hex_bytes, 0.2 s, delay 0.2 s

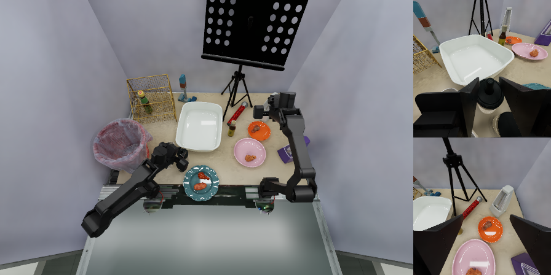R 314 658 526, -1 63 78, 100 0 1, 86. L -133 813 363, 55 49 68, 78 0 -63, 36. Camera 950, 0 88 48, 100 0 0

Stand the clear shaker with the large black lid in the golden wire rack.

8008008008008008000007F47FF8017FD7E7800FFF
